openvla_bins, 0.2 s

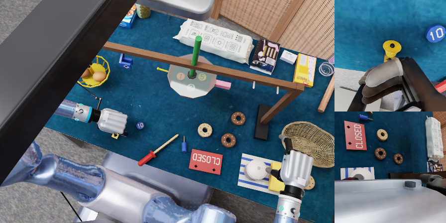R 348 138 863, -32 -26 91, 31 -94 -16, 99, tips -22 47 137, -29 165 135, -29 83 76, -47 87 73, -63 88 64. L -207 79 1069, -14 53 84, 96 26 0, 37, tips 32 81 134, 38 136 133, 36 85 76, 53 87 71, 70 91 66. Camera 1083, 0 -35 -94

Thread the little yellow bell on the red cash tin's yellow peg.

128 128 128 128 128 128 255 128 128 128 128 128 128 128 128 128 128 128 128 128 128 128 129 127 139 128 128 128 115 128 128 128 128 128 128 128 128 128 128 128 128 128 128 128
